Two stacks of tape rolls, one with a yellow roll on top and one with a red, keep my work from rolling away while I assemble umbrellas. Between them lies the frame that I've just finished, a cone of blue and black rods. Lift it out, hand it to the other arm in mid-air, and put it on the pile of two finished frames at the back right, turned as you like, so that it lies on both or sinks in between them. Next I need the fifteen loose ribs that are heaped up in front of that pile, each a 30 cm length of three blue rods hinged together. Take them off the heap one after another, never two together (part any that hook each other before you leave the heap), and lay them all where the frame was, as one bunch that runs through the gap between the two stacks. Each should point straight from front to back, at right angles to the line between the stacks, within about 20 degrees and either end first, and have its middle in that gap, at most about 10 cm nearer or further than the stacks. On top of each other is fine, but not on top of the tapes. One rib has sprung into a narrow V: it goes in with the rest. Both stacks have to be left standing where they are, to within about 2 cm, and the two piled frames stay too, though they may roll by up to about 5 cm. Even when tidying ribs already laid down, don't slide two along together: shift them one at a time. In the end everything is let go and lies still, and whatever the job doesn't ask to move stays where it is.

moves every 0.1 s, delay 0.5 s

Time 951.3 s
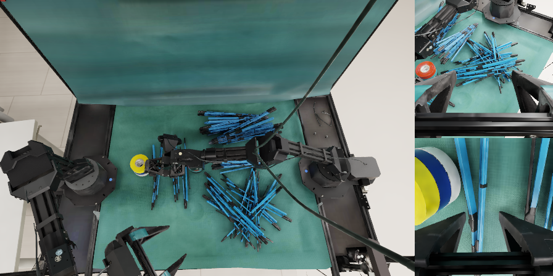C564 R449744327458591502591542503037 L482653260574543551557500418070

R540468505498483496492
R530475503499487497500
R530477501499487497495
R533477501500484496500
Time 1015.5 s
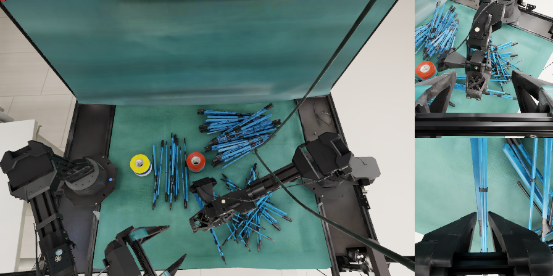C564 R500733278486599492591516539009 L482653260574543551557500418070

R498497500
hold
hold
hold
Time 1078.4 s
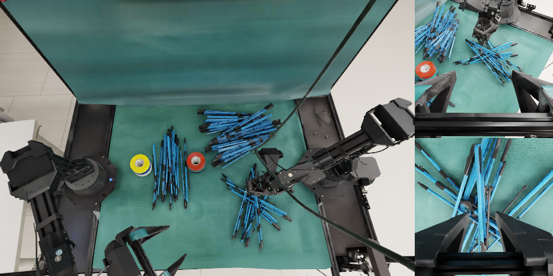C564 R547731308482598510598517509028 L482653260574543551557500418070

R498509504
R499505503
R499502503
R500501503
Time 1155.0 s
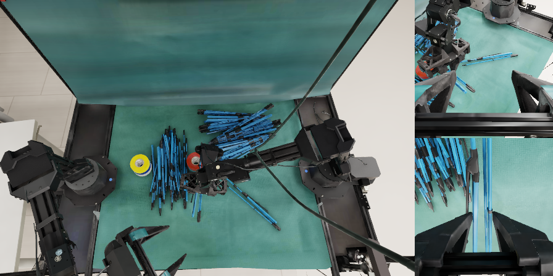C564 R490717304481598502598519492020 L482653260574543551557500418070

R462506518501497505490
R474503514500498503490
R474504516500499504490
R470506515500498505490
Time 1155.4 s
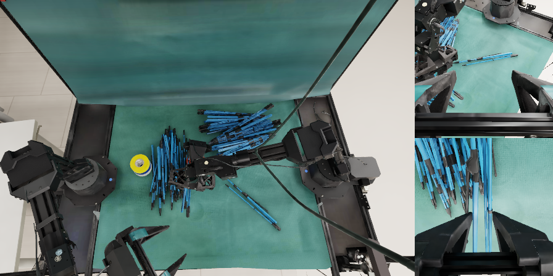C564 R480719309477597502597523496020 L482653260574543551557500418070

R467509516501497505490
R476505513501498503490
R484507511
R489511507500499502490
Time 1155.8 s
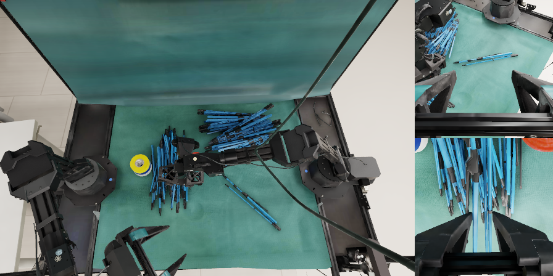C564 R469722313473596501596527499020 L482653260574543551557500418070

R490512505
R491510505
R493506504
R494503505
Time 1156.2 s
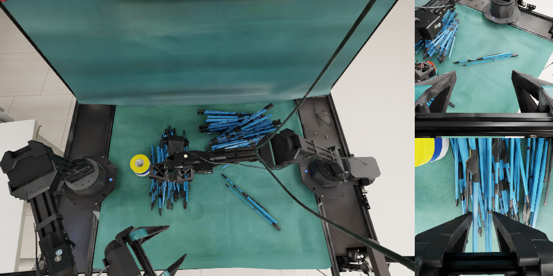C564 R461726317470595501595530501020 L482653260574543551557500418070

R494502505500500503490
R493502505500500503490
R494504505
R496505505
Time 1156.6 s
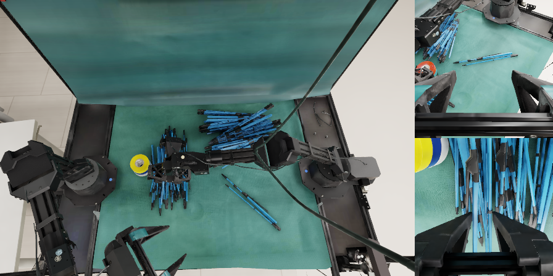C564 R459731317470595500595530502020 L482653260574543551557500418070

R496500504
R496496503
R497495503
R497495503
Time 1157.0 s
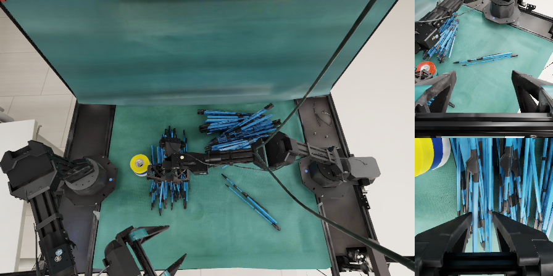C564 R457734318469595500595531502020 L482653260574543551557500418070

R497494503
R498495503
R498495503
R499497502
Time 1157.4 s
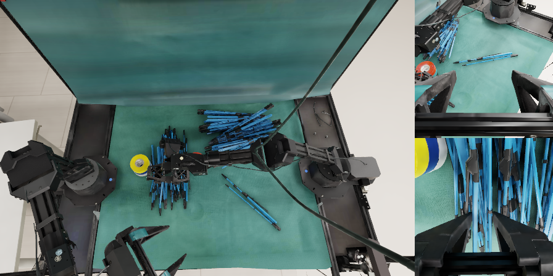C564 R457735318469595500595531502020 L482653260574543551557500418070

R499497501
R499497500
R499497500
R500497500
R500498500
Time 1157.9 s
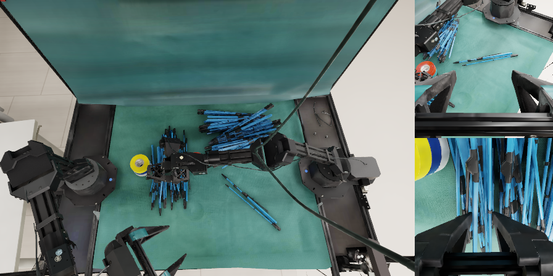C564 R456735318468595500595532502020 L482653260574543551557500418070

R500498500
R500498500
R500498500
R500498500
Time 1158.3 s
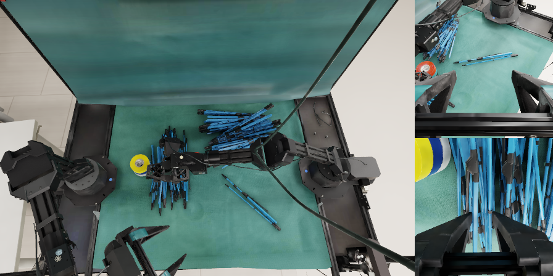C564 R456735318468595500595532502020 L482653260574543551557500418070

R500498500
hold
R500499500500500500514
R500499500500500500514
R500499500500500500512
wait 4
R514483496500498500500
R528467493500496499500
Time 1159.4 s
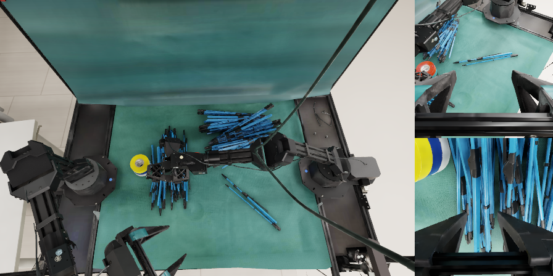C564 R456735318468595500595532502033 L482653260574543551557500418070

R538471488500493498500
R542488484500492496500
R543503479500491494500
R530507482500493496500
R530508483500493496500
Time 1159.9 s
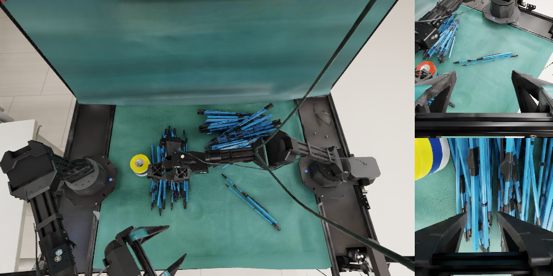C564 R460729319467595500594532504033 L482653260574543551557500418070

R535510482500492495500
R541510480500491494500
R530509483500493495500
R531510484500493495500
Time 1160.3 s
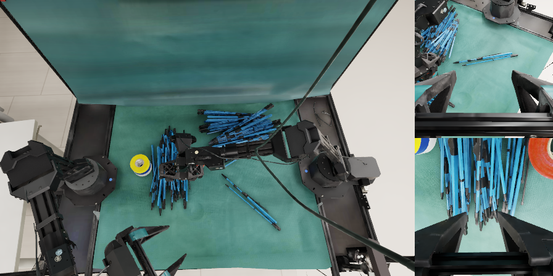C564 R472723315470595498595530513033 L482653260574543551557500418070

R537512483500492494500
R543512481501491494500
R531512484500494495500
R531512484501493495500
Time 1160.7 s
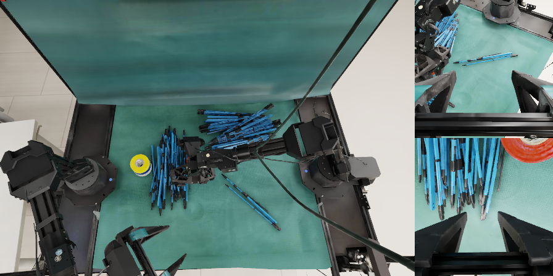C564 R483723311473596496594527521033 L482653260574543551557500418070

R537514484501492494500
R544514482501491493500
R532513485501493494500
R532513485501493494500
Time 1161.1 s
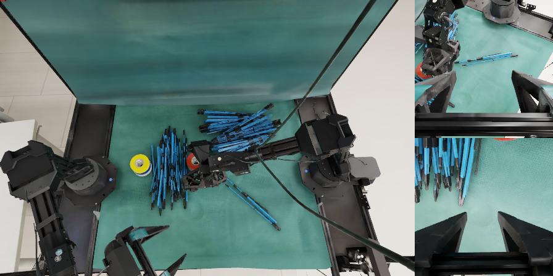C564 R494723307477597495593524529033 L482653260574543551557500418070

R538514485501492494500
R545515483502491493500
R533514486501494494500
R533514487502494494505
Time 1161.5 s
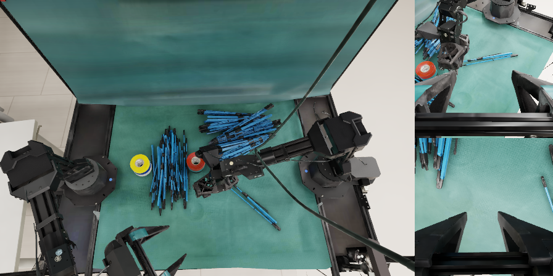C564 R504723303480598494590521538033 L482653260574543551557500418070

R538515487502492494505
R544515483502490493500
R533515487502493494500
R534515488503494493500
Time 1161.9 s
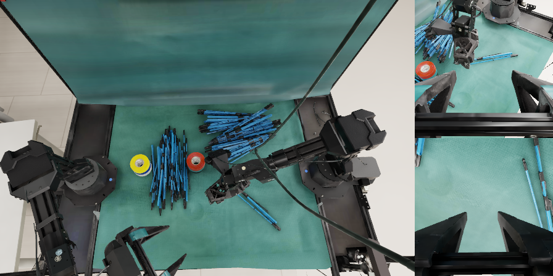C564 R515723299484598494587517546033 L482653260574543551557500418070

R539515488503493493500
R546516484503491492500
R534515489503493493500
R535516489503493493500
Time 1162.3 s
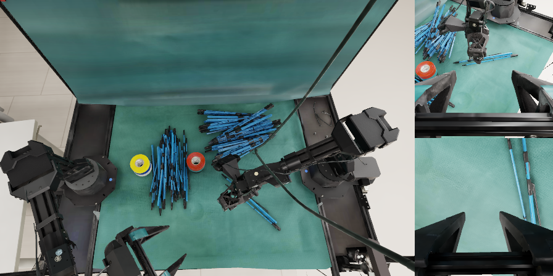C564 R526723295487599494583515553038 L482653260574543551557500418070

R540516490504493493500
R544515487504492493500
R535515490504494494500
R531516493504495494500
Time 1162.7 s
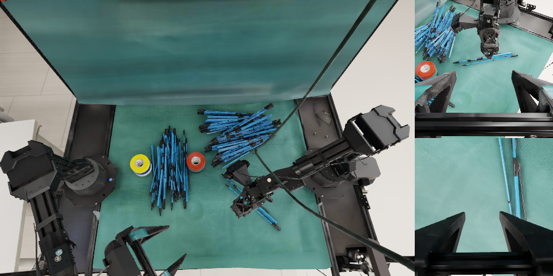C564 R536723291490599495578511561038 L482653260574543551557500418070

R528516496504496493500
R527515496504496493500
R525515496504497494500
R522515498504498494500
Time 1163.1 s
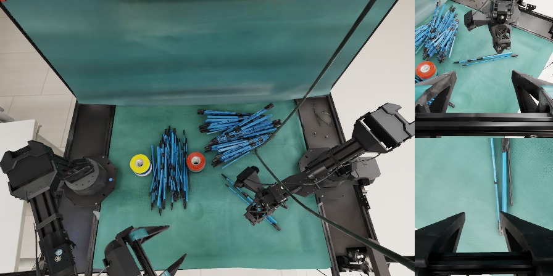C564 R547724287493600496573508568038 L482653260574543551557500418070

R520515499503498494500
R518514499503498495500
R517515499504499495500
R517515499504499494500
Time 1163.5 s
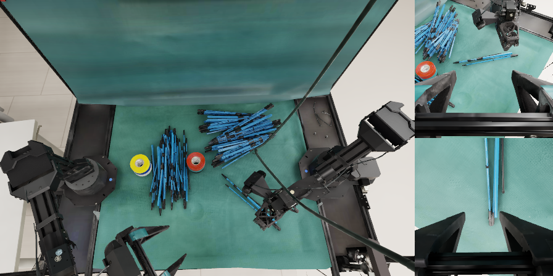C564 R553724285495600497570506572038 L482653260574543551557500418070

R517515500504498494500
R514515501503499495500
R512514502503500495500
R510514503503500495500
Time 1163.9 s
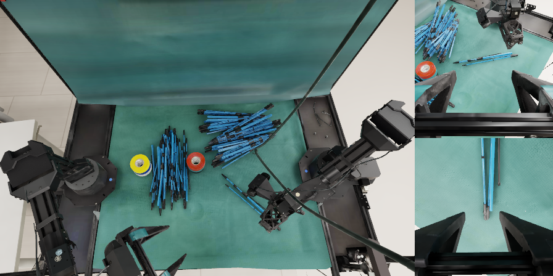C564 R556724284495600498568505573038 L482653260574543551557500418070

R509514503503500495500
R509514503503500495500
R509514503503500495500
R508513502503500496500
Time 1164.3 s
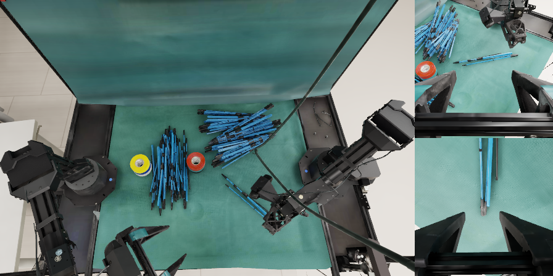C564 R558724283496600498567504575038 L482653260574543551557500418070

R505508501502500497500
R503504501
R501502501
hold
hold
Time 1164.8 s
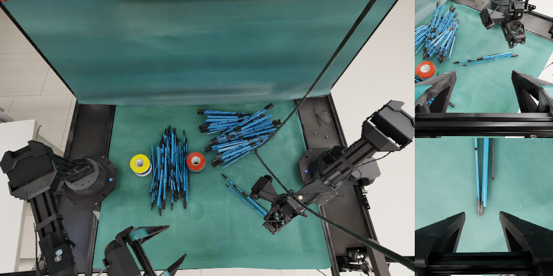C564 R560727284499600500567501575038 L482653260574543551557500418070

hold
hold
hold
R498515498499501501500
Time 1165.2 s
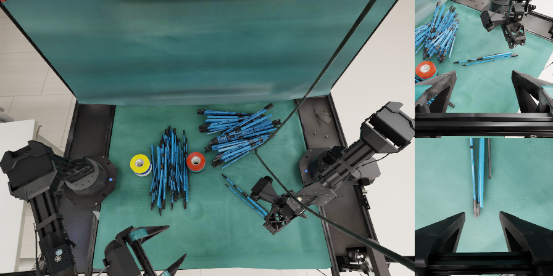C564 R561728284500600501566499575038 L482653260574543551557500418070

R498527496
R497530495498501501500
R498519496
R499515497
R500515499
R500516499
R500513499
R500511499
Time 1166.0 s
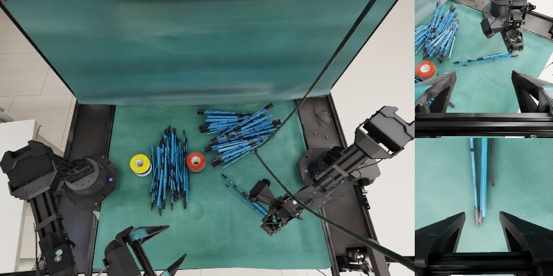C564 R560737283499600500568501574038 L482653260574543551557500418070

R501509499
R501509500
R501508499
R500508499
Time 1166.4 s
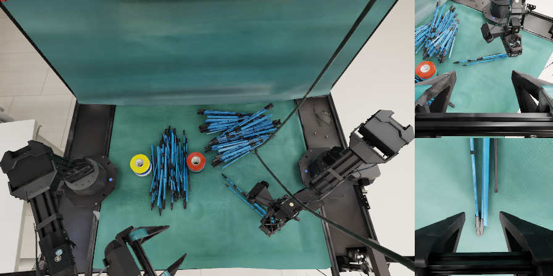C564 R560741282499600500568501574038 L482653260574543551557500418070

R500506499
R501503500
hold
hold
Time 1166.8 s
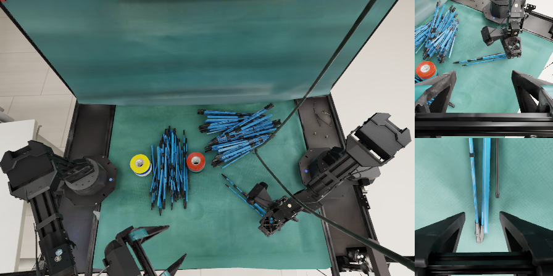C564 R560745283499600500568501574038 L482653260574543551557500418070

hold
hold
R500500499499500500462
R500500499499500500462
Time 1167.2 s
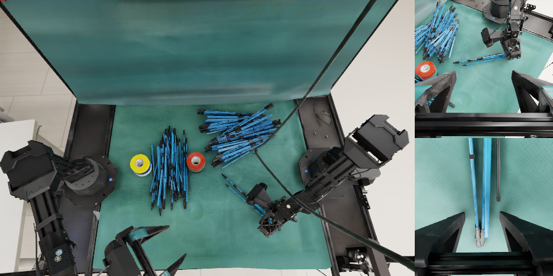C564 R560746282499600500568501574038 L482653260574543551557500418070

R500500500500500500476
R500501500500500500486
R500500500500500500486
R500500500500500500486
R501489500
R501479500
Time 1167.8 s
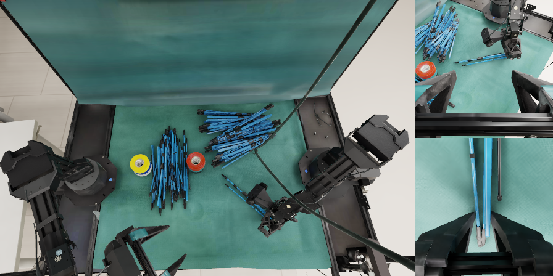C564 R560746282499600499568501573015 L482653260574543551557500418070

R501462500
R498449497
R495460496
R495478496
R496490497
R495493496
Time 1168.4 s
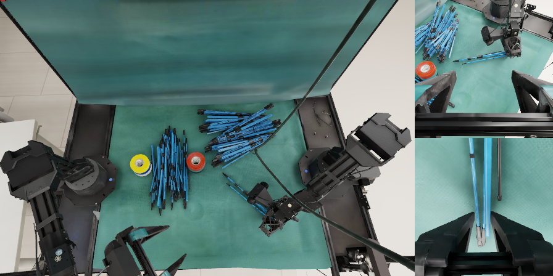C564 R562741283501600500568499573015 L482653260574543551557500418070

R495493496
R495493496
R497494497
R498496498
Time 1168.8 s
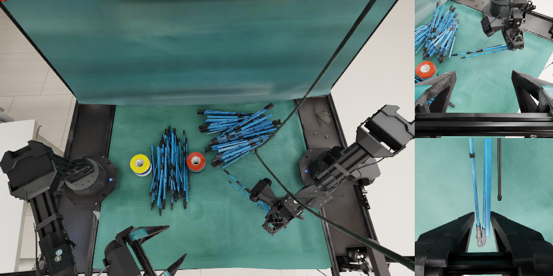C564 R562733283501600500568499574015 L482653260574543551557500418070

R499498499
hold
hold
hold
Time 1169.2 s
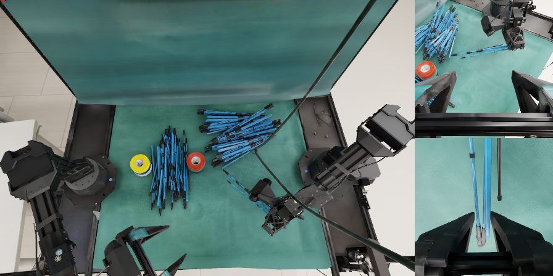C564 R561732282500600499568501574015 L482653260574543551557500418070

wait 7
R490479502500502500490
R479458505499505500490
R470458509499508501490
R465468512500509501490
R464476511500509501490
R476487508500506500490
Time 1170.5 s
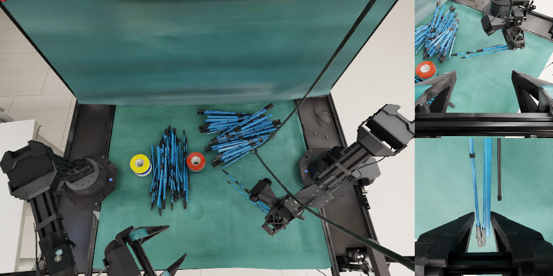C564 R560730282500600499568501574015 L482653260574543551557500418070

R473496508500508500490
R467501509500509500490
R460502511500511500490
R470501510500509500490
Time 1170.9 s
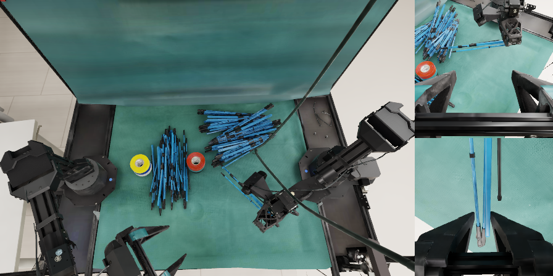C564 R548716284498600498575503567015 L482653260574543551557500418070

R470501510500508500490
R465501510500509500490
R460502511500511500490
R470501511500509500490
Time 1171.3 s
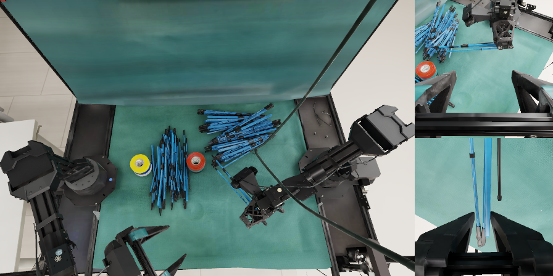C564 R538715285497600498581504559015 L482653260574543551557500418070

R470501510500508501490
R465501511500509501490
R459501512500511501490
R470501511501508500490
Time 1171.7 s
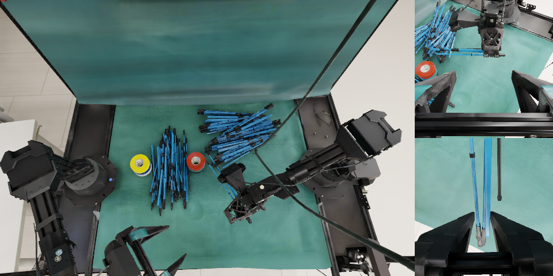C564 R526715288497600498587504550015 L482653260574543551557500418070

R470500511501508501490
R465500511500509501490
R459500512500511501490
R470500513500509501490
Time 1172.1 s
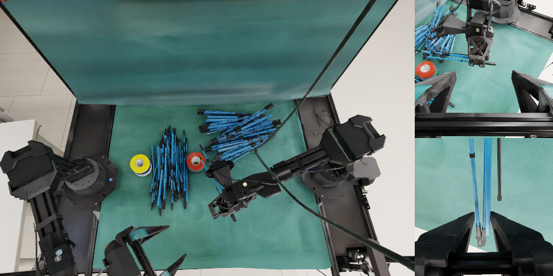C564 R514716290495600498591505540015 L482653260574543551557500418070

R471503512500508501490
R466506511500509501490
R461509512500510501490
R472505511501508501490
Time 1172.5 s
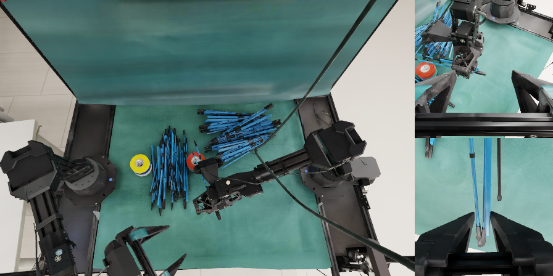C564 R503716292495600499595505531015 L482653260574543551557500418070

R472507512501508502490
R468511511500508502490
R466514512500509502490
R474509511500507501490
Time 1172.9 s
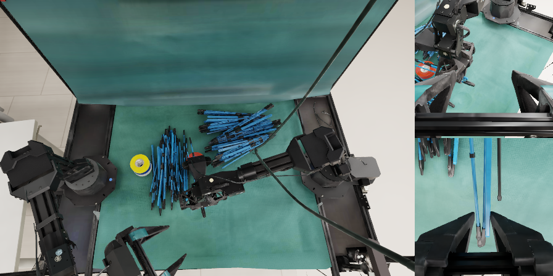C564 R491719294494600500598506520015 L482653260574543551557500418070

R482510510500505501490
R488511507500503501490
R490512506
R492509505500502502490
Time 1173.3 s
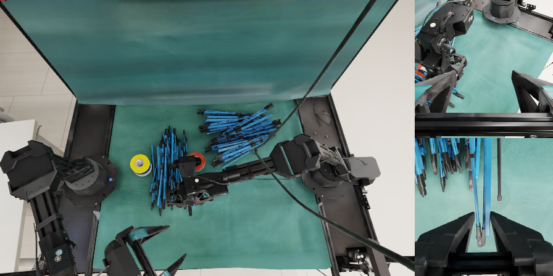C564 R481724296493600501599507511015 L482653260574543551557500418070

R493507505
R494505505
R495505506
R494503506500502501490
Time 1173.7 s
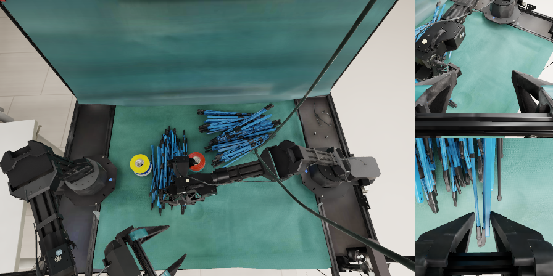C564 R476730297494600502600506507015 L482653260574543551557500418070

R494502505
R495502506
R496500505
R497497505
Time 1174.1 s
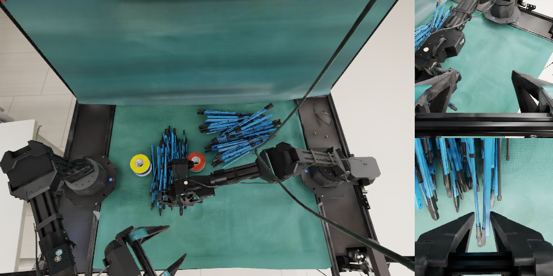C564 R475734297494600502600506506015 L482653260574543551557500418070

R497495505
R497494506
R497494506
R497494506
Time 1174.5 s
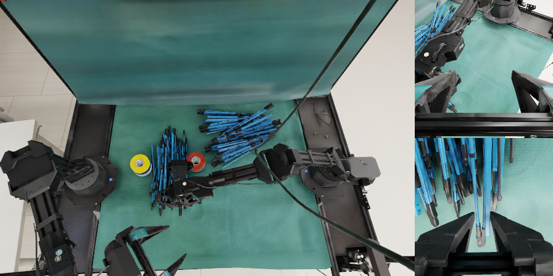C564 R474737297494600502600506505015 L482653260574543551557500418070

R498494504
R499495502
R499496500
R500496499
R500496499
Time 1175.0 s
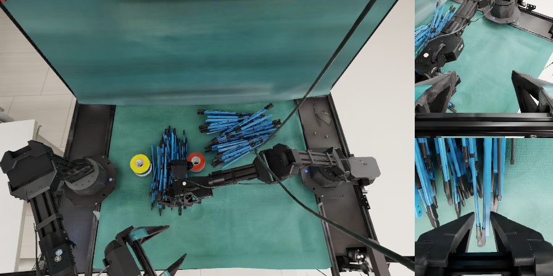C564 R474737298493600502600507505015 L482653260574543551557500418070

R499496500
R499496500
R499496500
R500498499
R500498500
R500498500
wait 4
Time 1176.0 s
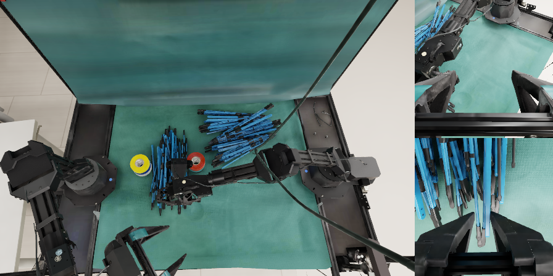C564 R473736299493600502600507504015 L482653260574543551557500418070

hold
hold
hold
hold
